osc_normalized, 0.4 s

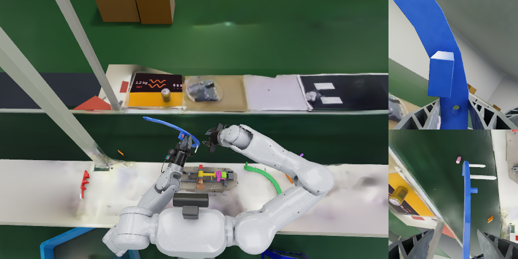R 449 -46 324, 39 55 -74, -92 31 -25, 40. L 452 35 326, 92 -33 21, -39 -72 57, 26. Camera -124 -32 1317, 53 4 -85, 3 -100 -2

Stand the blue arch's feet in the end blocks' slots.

[-0.001, 0.003, 0.003, 0.000, 0.000, 0.000, 0.04, 0.019, -0.038, 0.029, -0.078, -0.009, -0.011, 1.00]
